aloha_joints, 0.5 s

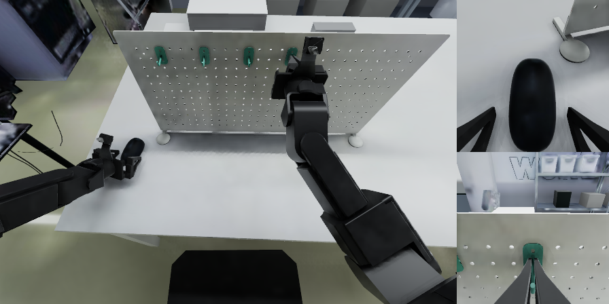R joints -16 9 31 -102 -2 -33 28, 634 -124 322, 100 -3 -3, -3 -100 0, 3. L joints 28 -52 -75 68 68 3 7, 553 367 20, 75 -24 -62, -30 -95 0, 83. Torso joints 23. Base. Camera 216 24 622, 50 0 -86, -1 -100 0
[0.494, -0.907, -1.314, 1.183, 1.181, 0.045, 0.125, 0.83, -0.285, 0.152, 0.533, -1.788, -0.029, -0.572, 0.483, 0.03, 0.023, 0.000, 0.000, 0.000]

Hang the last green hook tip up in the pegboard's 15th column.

[0.494, -0.907, -1.314, 1.183, 1.181, 0.045, 0.125, 0.45, -0.282, 0.152, 0.531, -1.789, -0.028, -0.573, 0.489, 0.20, 0.023, 0.000, 0.000, 0.001]
